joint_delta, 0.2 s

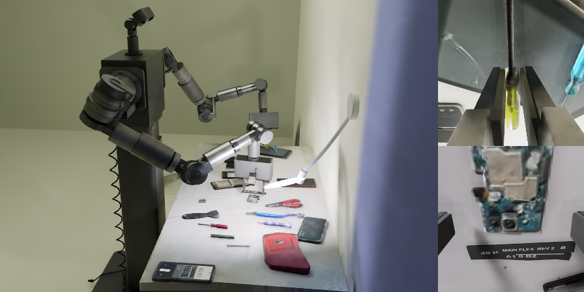R joints 147 -100 -120 -56 29 103 133, 483 -33 37, 2 19 -98, -99 15 1, 72. L joints -117 -63 95 -82 -50 102 -109, 524 537 50, 8 -36 -93, 98 21 0, 8. Camera 511 -1777 869, -9 93 -34, 100 10 0

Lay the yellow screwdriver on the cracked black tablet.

R500500500500500500500501 L500500500500500500500492
